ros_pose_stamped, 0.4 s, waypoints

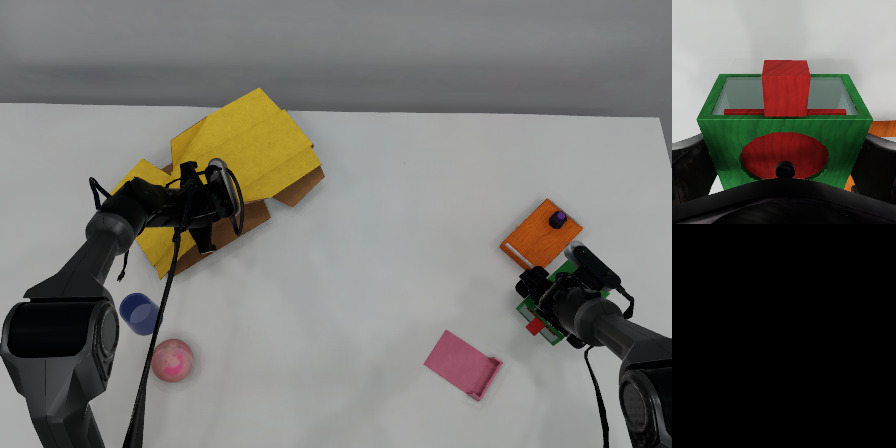R 344 -323 68, 26 -27 -93, 74 67 1, 83. L 489 231 117, 42 -39 -82, 91 25 34, 3. Camera 37 43 1065, 41 0 -91, 2 -100 1
right_pose: {position: {x: 0.3439, y: -0.3232, z: 0.0680}, orientation: {x: 0.399, y: 0.896, z: -0.073, w: 0.179}}
right_gripper: {position: 0.0832}
left_pose: {position: {x: 0.4893, y: 0.2308, z: 0.1172}, orientation: {x: 0.611, y: 0.733, z: -0.017, w: 0.298}}
left_gripper: {position: 0.0027}

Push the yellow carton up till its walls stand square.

right_pose: {position: {x: 0.3374, y: -0.3295, z: 0.0405}, orientation: {x: 0.410, y: 0.891, z: -0.080, w: 0.176}}
right_gripper: {position: 0.0424}
left_pose: {position: {x: 0.4893, y: 0.2308, z: 0.1172}, orientation: {x: 0.611, y: 0.734, z: -0.017, w: 0.298}}
left_gripper: {position: 0.0000}
